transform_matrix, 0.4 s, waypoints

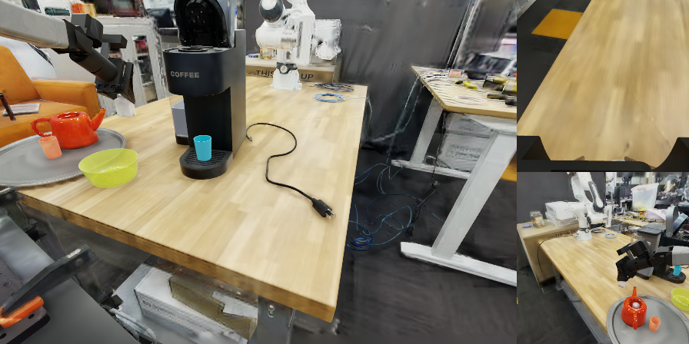R 581 347 102, 72 33 -61, 41 -91 0, 43. Camera 130 -445 323, 73 46 -51, 54 -84 2
matrix: 0.557 0.409 0.723 0.581 0.245 -0.913 0.327 0.347 0.794 -0.005 -0.609 0.102; gripper: 0.043

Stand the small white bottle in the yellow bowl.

matrix: 0.611 0.394 0.687 0.514 0.266 -0.919 0.291 0.208 0.746 0.005 -0.666 0.163; gripper: 0.037
